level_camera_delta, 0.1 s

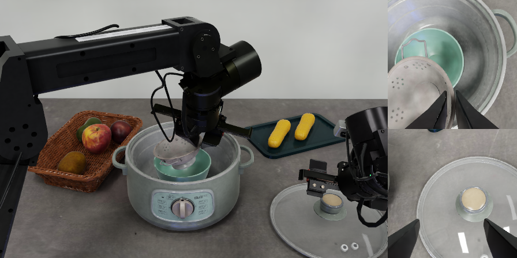R 250 457 560, -9 74 67, 98 20 -8, 65. L 12 391 617, -1 88 47, 95 16 -28, 6. Camera 581, 0 50 86, 100 0 0

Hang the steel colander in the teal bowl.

R510507503504500489501 L495506502502498509494
